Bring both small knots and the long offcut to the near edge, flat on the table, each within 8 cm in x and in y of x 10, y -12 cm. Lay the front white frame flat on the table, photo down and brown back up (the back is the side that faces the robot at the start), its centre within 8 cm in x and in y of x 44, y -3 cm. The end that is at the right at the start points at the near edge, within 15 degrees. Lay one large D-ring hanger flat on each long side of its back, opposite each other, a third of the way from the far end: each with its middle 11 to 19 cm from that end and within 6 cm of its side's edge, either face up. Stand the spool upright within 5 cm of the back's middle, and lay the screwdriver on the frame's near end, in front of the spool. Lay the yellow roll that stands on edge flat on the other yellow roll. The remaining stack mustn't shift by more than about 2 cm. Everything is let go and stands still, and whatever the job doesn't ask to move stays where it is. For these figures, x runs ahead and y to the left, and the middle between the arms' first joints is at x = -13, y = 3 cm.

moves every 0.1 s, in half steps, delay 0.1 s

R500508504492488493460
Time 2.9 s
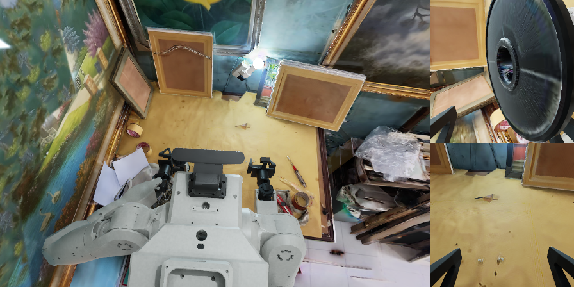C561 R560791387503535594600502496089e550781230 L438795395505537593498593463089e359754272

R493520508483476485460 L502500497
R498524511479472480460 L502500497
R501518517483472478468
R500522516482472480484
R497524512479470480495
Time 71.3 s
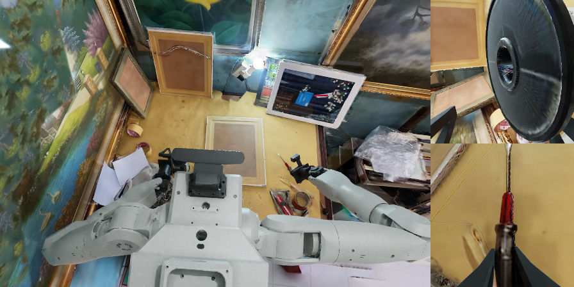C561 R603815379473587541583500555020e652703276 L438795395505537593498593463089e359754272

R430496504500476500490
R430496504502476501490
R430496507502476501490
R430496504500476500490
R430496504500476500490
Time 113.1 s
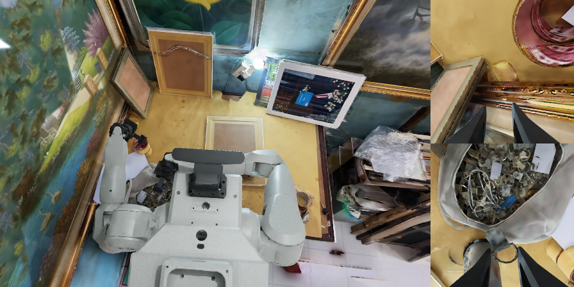C561 R438789364475597506408474530027e560751358 L386786430496581558447548430027e391779297

R548484557504492505500
R549486558503496502500
R546488560503502502500
R545488565503506502500
R547492561502510501500
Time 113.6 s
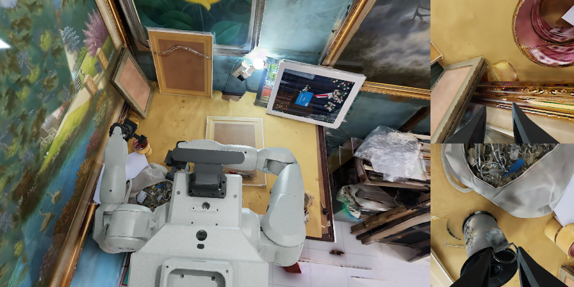C561 R449786379470595509408469525027e573746358 L386786430496581558447548430027e391779297

R547496561500514500500
R547496561500514500500
R546496560501514498500
R547496561501514498500
R545496562500514500500
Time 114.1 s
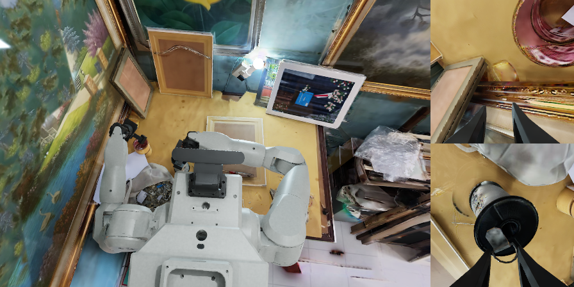C561 R460786393471595513412469535027e580744357 L386786430496581558447548430027e391779297

R545498562498512499500
R546502560499512497500
R546506560498512496500
R545512557498510496500
R543520556496510495500
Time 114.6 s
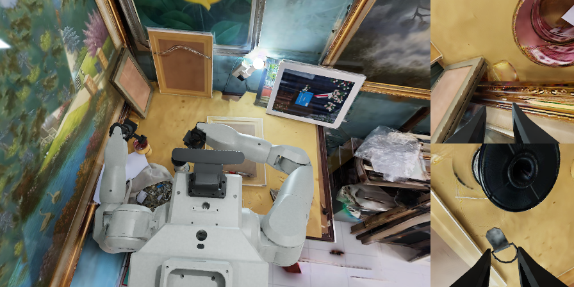C561 R470788407474596514415471544027e584742357 L386786430496581558447548430027e391779297

R542524554496508495500
R539530551495506492500
R537532550495506492500
R533532550495506492500
R530532546492504493500
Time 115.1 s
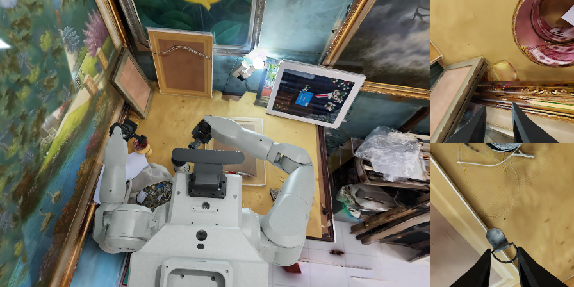C561 R480796420480597512417477551027e584742357 L386786430496581558447548430027e391779297

R527532544492504493500
R529532545494504494500e476508504
R530532546495504492500e475508503
R529534545492504493500
R530536544493504491500
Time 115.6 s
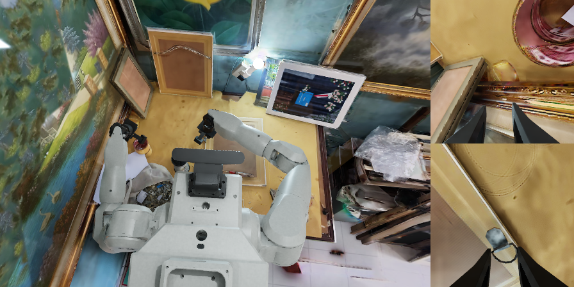C561 R488805432486599508418484555027e580742359 L386786430496581558447548430027e391779297

R530536544493504491500
R526534539494504494500
R519528535494504494500
R514522527496502495500
R502508515
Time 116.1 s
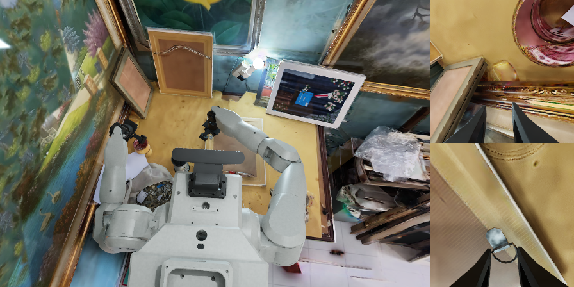C561 R496816441493600502420493559027e573743360 L386786430496581558447548430027e391779297

R498508508
R499512506
R500516504498500499500
R499514502
R498510503
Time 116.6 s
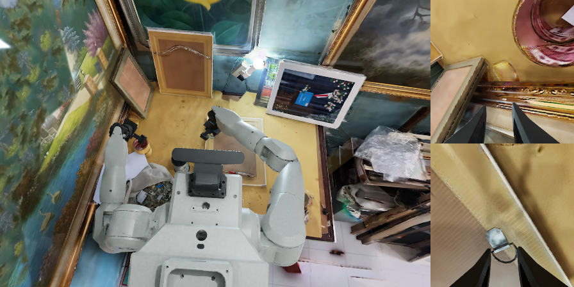C561 R497820443493600501420494560027e570743361 L386786430496581558447548430027e391779297

R496510502
R498510503
R499506502
R497504501498500499514
R497504498498500499512
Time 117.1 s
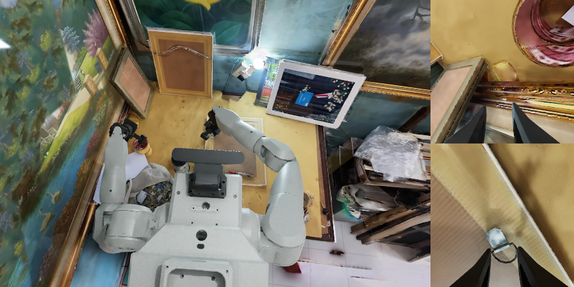C561 R498821445493600502420494560031e569743361 L386786430496581558447548430027e391779297

R495502497498500499507
R496500495
R495500497
R497500498
R497500498
R497500498
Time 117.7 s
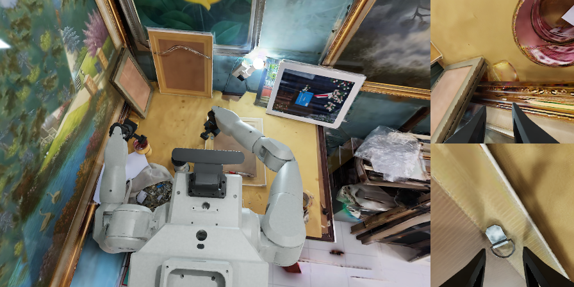C561 R497822445493600502420494560038e569743361 L386786430496581558447548430027e391779297

hold
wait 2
R498452496503498502500
R495406492504496505500
R488400486507496509500
R488416486508498507500
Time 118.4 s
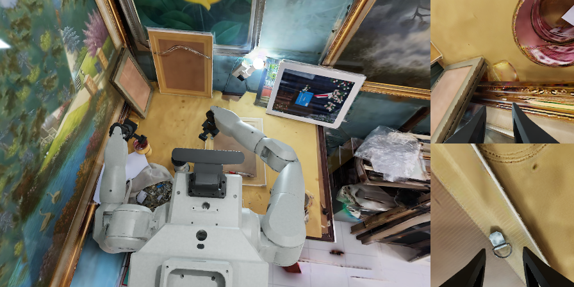C561 R493811440490600502418491556038e573742361 L386786430496581558447548430027e391779297

R479444469508498507500
R470460454508496507500
R464468448505496508500
R465472446505496508500
R465470449505496508500
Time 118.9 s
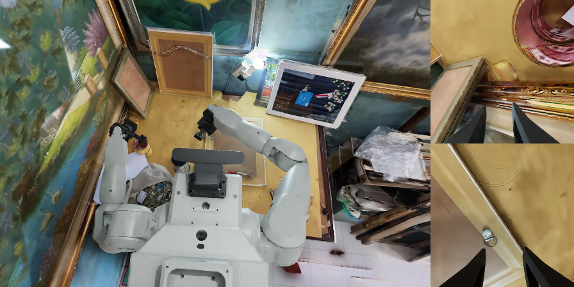C561 R486799432485599508417483553038e579740360 L386786430496581558447548430027e391779297

R469470451506496506500
R466470452508496507500e511516486
R464468451507496509500e509516485
R465472446505496508500
R466472447506496506500
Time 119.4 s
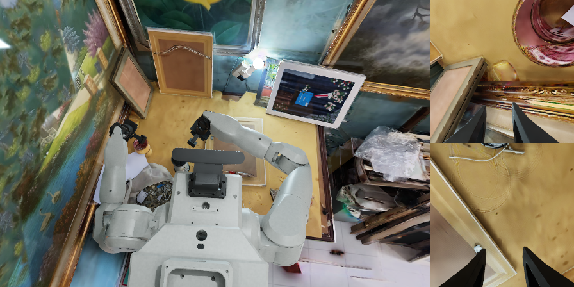C561 R476790419477596513416474548038e582743357 L386786430496581558447548430027e391779297

R465474449506496506500
R462478447503494507500
R460484446502492504500
R459488445502490504500
R453490442501488503500
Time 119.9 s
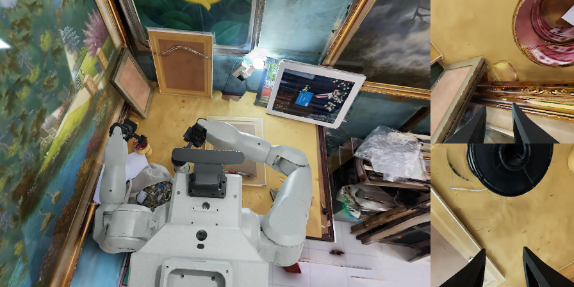C561 R468785407473595515415469543038e582744356 L386786430496581558447548430027e391779297

R452492441501488503500
R453496442500488500500
R454498440500486500500
R452498441500486500500
R452498441499486502500e468516499
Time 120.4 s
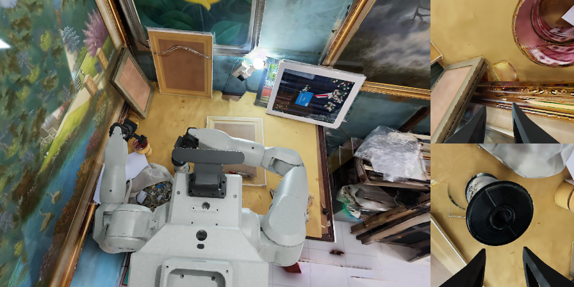C561 R456784392471595511410469531038e576747357 L386786430496581558447548430027e391779297

R452498441499488502500e466516498
R454502440500488500500
R454506440499490497500
R453506442498494496500
R452510443497498493500
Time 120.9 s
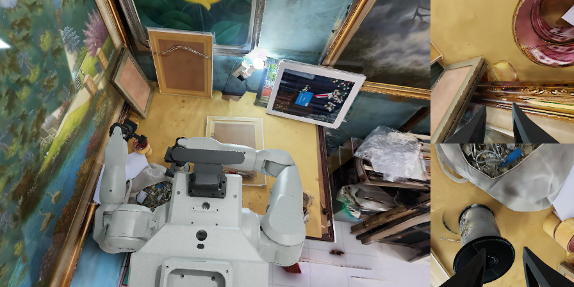C561 R445786378472596508407471523038e566750357 L386786430496581558447548430027e391779297

R452514443496500491500
R452520443496504488500e438494514
R455526447495508485500e436490517
R460528450496510484500
R457520458495512485500
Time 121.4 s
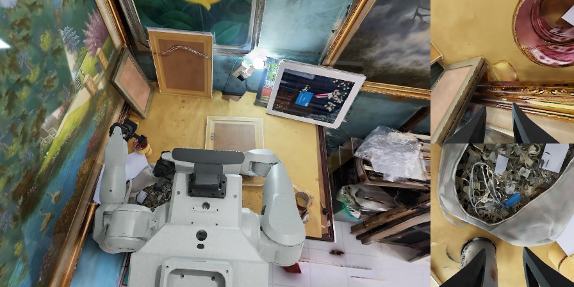C561 R435794362484599504405484528038e552751358 L386786430496581558447548430027e391779297

R459528456495510485500
R461540456495510485500e433494502
R475526471498506492500e460486509
R483524482499504495500
R486524496500506496500
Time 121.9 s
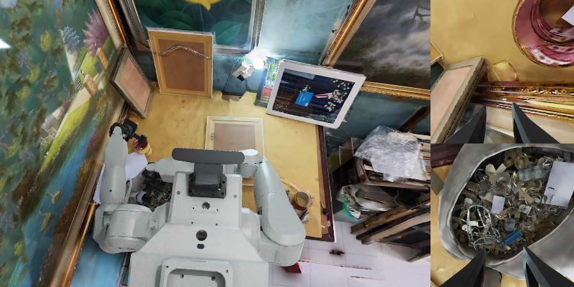C561 R428802352495600500406495534038e539751358 L386786430496581558447548430027e391779297

R487532495499506495500
R489520491
R492518490
R495520492498502499500
R495522492
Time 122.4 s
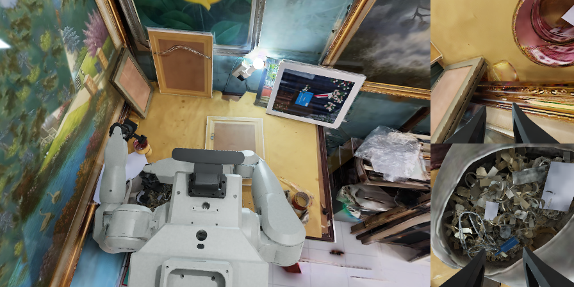C561 R426807352498600500407498536038e536752357 L386786430496581558447548430027e391779297

R496518495
R496514495501502498500
R495514497
R495514497
R496514495498502499500
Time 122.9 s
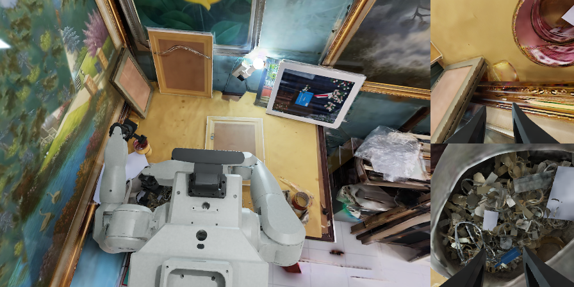C561 R425811351499600500407499537038e534754355 L386786430496581558447548430027e391779297

R499510497
R498504499
hold
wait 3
R497510498499506502500
R495520497497508501500
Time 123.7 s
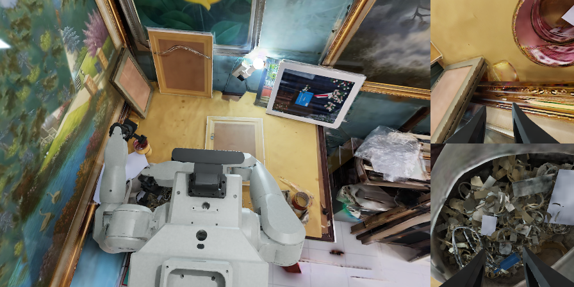C561 R425812351499600500408499538038e534754354 L386786430496581558447548430027e391779297

R496524495497506501500
R498522496
R498522496
R498520499e499522478
R500522500e500524477
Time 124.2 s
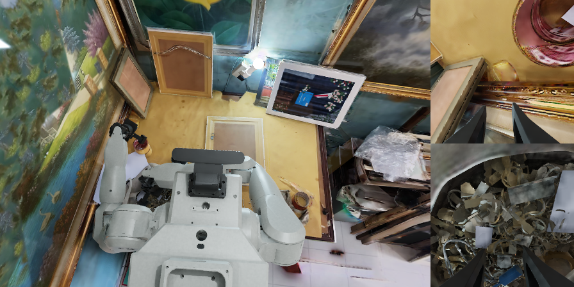C561 R424818351499600500409499542038e533757352 L386786430496581558447548430027e391779297

R500526493
R502522497
R505518499
R504516498
R504516498
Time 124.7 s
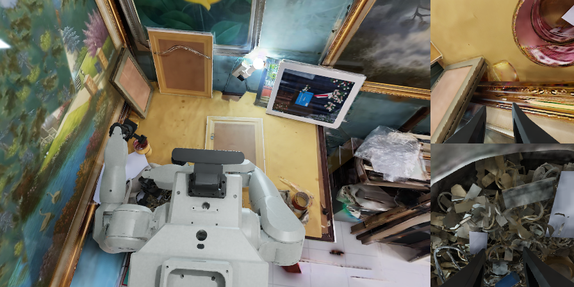C561 R423819351498600500409498542038e532760349 L386786430496581558447548430027e391779297

R505516499
R505516499e502516485
R505514499e502516485
R506516494
R507514497
R508514498498502499495
R508514498498502499495
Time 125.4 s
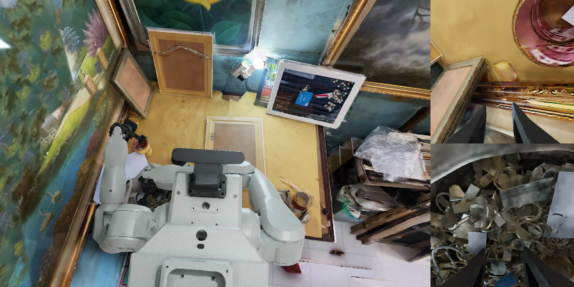C561 R422819351498600500409498542036e532761348 L386786430496581558447548430027e391779297

R509514496499502497492
R511514497499500497492
R509514496499500497492
R511514497499500497492
R511514497499500497492
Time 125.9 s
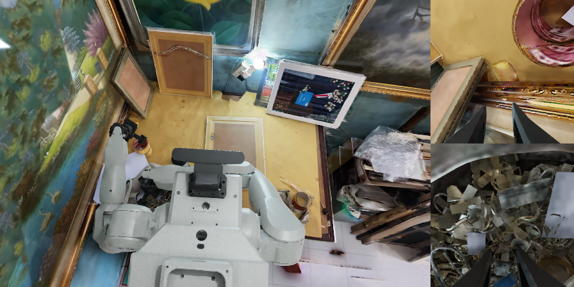C561 R422819351497600500409498542025e532761348 L386786430496581558447548430027e391779297

R511514497499500497492
R511514497499500497495
R511514497498500496495
R511514497498500496506
R509514496
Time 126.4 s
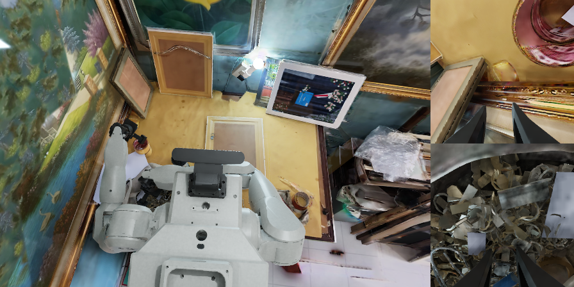C561 R422819351497600500409498542024e532761348 L386786430496581558447548430027e391779297

R508514498
R508514498
R500500500500500500500
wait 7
R507456504502496504500
R514410508504492509500
R523390516505490515500
R526390539509490517500
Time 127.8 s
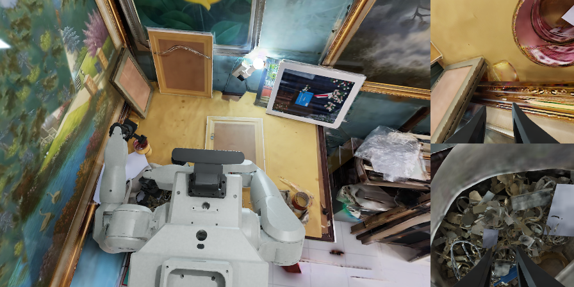C561 R424807349492600499408493538024e537759351 L386786430496581558447548430027e391779297

R540420538509490512500
R545444534509490512500e569460537
R551456535506490513500e576462532
R557458541508488514500
R556460550508492514500
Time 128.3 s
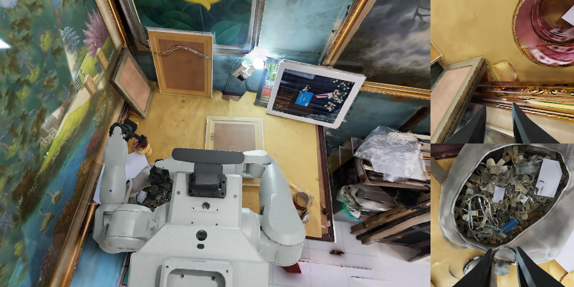C561 R434793357480598504406480528024e553751358 L386786430496581558447548430027e391779297

R559468545507492511500
R560472541505496510500
R561474539505498510500
R561480542505502508500e575478496
R564484545504506505500e571478494
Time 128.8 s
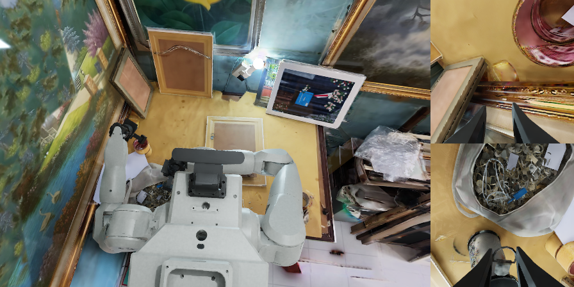C561 R448787366471596506407471524024e571748357 L386786430496581558447548430027e391779297

R563486547503510502500
R562488544503512502500
R561494542502512501500
R564494541502514501500
R563494543502514501500
